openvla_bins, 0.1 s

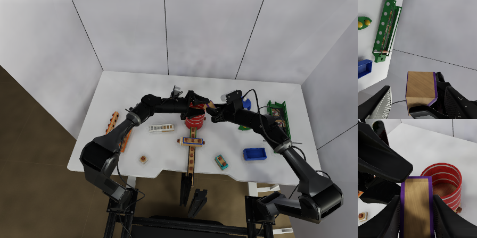R 131 -41 837, -64 -25 73, 76 -37 54, 31. L 98 -51 843, 96 0 27, 20 -65 -73, 55. Camera 993, 1 -49 -87

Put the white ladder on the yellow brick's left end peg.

134 128 125 128 130 131 0 119 127 129 124 126 128 142
